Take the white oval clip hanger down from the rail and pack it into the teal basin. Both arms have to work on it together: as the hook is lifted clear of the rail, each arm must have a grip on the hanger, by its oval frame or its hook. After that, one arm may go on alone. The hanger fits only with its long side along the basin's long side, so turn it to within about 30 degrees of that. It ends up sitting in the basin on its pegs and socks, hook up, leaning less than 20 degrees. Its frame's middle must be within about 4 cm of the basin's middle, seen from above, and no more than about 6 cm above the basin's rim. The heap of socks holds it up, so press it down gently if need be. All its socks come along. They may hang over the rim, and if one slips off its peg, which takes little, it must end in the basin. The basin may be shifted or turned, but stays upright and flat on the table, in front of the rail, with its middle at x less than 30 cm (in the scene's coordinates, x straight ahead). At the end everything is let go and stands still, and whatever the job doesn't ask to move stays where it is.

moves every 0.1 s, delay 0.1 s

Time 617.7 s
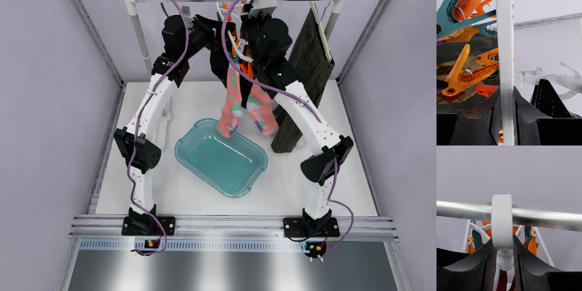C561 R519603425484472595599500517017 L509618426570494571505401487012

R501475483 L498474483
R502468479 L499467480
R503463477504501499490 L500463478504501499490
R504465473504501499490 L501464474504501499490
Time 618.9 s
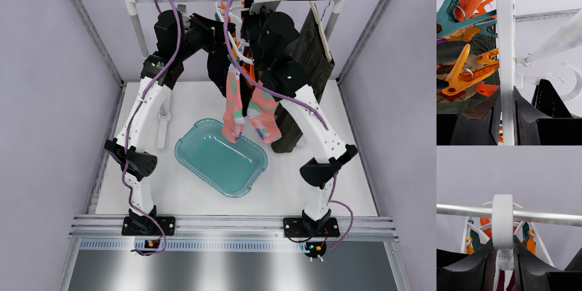C561 R519595411486477596599501515017 L509610412569501573508401493012

R504478476507498500490 L501477478507502497490
R504475475507498500490 L501474478508502497490
R502475476508498500490 L500474479508502497490
R502474478508497500490 L499473482509502497490
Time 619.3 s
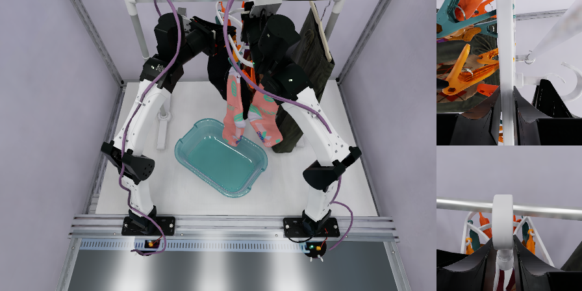C561 R519595409487478597599501514017 L509610409569502573509401494012

R502475481508497500490 L500475484509502497490
R502476483507497500490 L499476487508502497490
R501477484507497500490 L499477487508502497490
R502477484507497500490 L499476488508502497490
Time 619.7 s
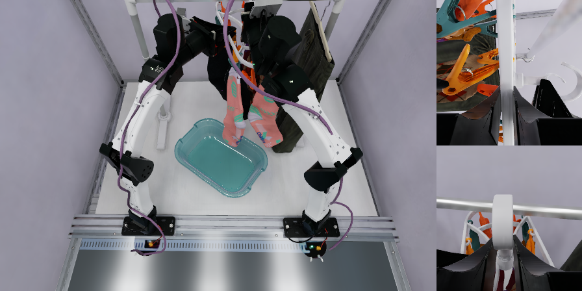C561 R519595408487478597599501514017 L509610408569501573509401494012

R502477484507497500490 L499476488508502497490
R502477484507497500490 L499476488508502497490
R502477484507497500490 L499476488508502497490
R502477484507497500490 L499476488508502497490
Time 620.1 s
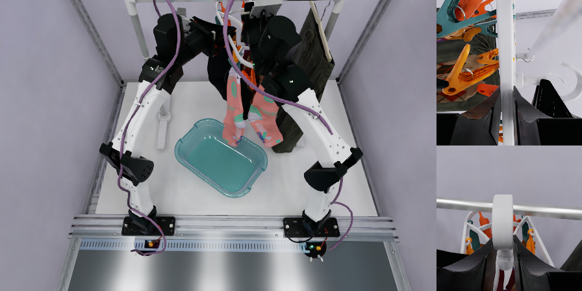C561 R519594408487477597599500514017 L509610408569501573509401494012

R502478485507497500490 L499477488508502497490
R501480487506497501490 L499479490507502497490
R501485492505498501490 L498485493506501498490
R501491497503499502490 L498490497504500499490
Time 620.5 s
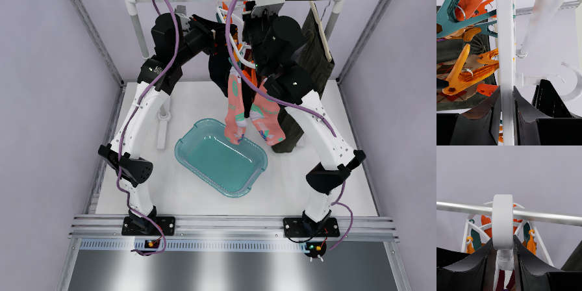C561 R519591404484474595599498515017 L509606406570497571507401490012

R501494499502499503490 L498493499503500499490
R501495500502499503490 L498493499
R501495500502499503490 L498494500
R501495500502499503490 L498494499
R501495500502499503490 L498494499
R501495500502499503490 L498494500
R501495500502499503490 L498494500
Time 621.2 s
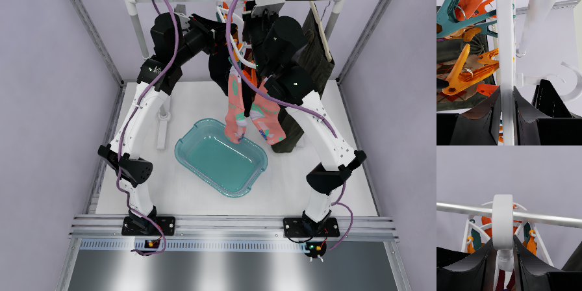C561 R519590404484473595599497516017 L509605405570496571506401489012

R501495500502499503490 L498494499
R501495500 L498494499
R501496500 L498494499
R501496500 L498494499
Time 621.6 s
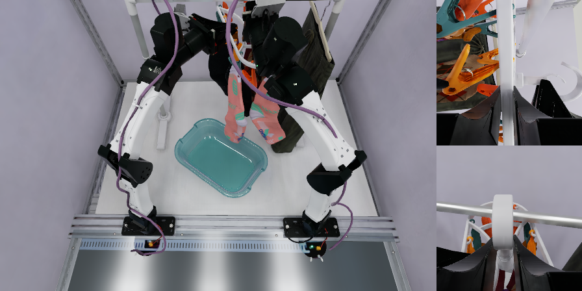C561 R519590404484473595599497516017 L509605405570496571507401488012

R501496500 L498494499
R501496500 L498494499
R501496500 L498494499
R493495495500493502490 L491494492501497499490
R485495489500487501490 L483494486500494499490
